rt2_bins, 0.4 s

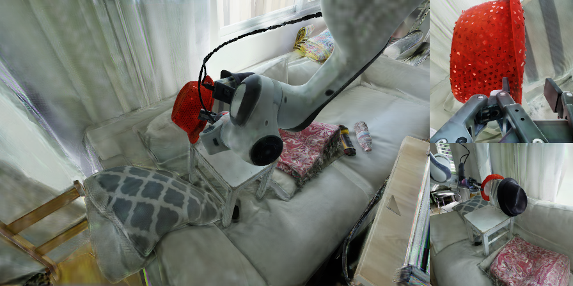R 682 178 473, 84 -41 -36, -55 -65 -53, 45. Camera 269 573 884, 52 -51 -69, -74 -67 -7

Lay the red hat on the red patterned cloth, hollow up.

0 128 128 128 129 129 127 124
